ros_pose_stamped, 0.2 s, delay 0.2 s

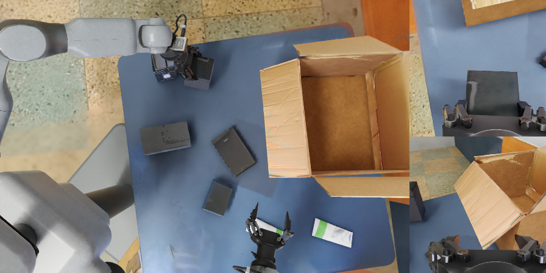R 411 -453 346, 76 30 -58, 38 -93 1, 89. L 632 5 176, 22 -43 -88, -88 -47 1, 71. Camera 386 -208 1438, 6 4 -100, 63 -78 1
right_pose: {position: {x: 0.4113, y: -0.4532, z: 0.3463}, orientation: {x: -0.872, y: -0.174, z: -0.450, w: 0.082}}
right_gripper: {position: 0.0894}
left_pose: {position: {x: 0.6320, y: 0.0047, z: 0.1757}, orientation: {x: 0.831, y: -0.498, z: 0.210, w: 0.132}}
left_gripper: {position: 0.0711}

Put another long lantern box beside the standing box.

left_pose: {position: {x: 0.6263, y: 0.0053, z: 0.1873}, orientation: {x: 0.809, y: -0.525, z: 0.222, w: 0.146}}
left_gripper: {position: 0.0302}
